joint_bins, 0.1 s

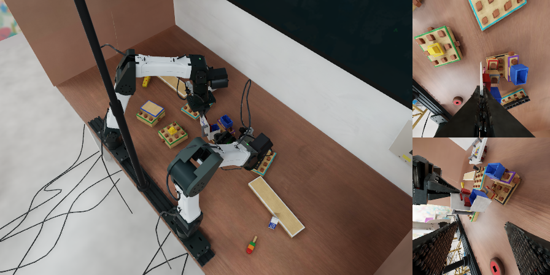R joints 0 92 51 -29 -59 -2, 309 -102 139, 17 86 -49, 34 -52 -79, 82. L joints -31 114 103 -78 1 -102, 330 54 157, 2 -2 -100, 95 -32 3, 4. Camera -168 -549 1070, 38 44 -81, 76 -65 0

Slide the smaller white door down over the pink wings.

128 128 128 128 128 128 231 128 130 127 130 127 128 0
